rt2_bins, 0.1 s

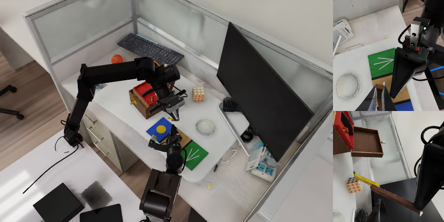R 295 -86 166, 68 72 14, 3 -22 97, 0. L 310 -85 217, -4 -67 -74, -97 19 -12, 10. Camera -150 -491 1063, 43 43 -79, 71 -70 0

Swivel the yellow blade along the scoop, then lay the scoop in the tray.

0 128 128 128 128 128 128 255 123 128 135 122 130 126 255
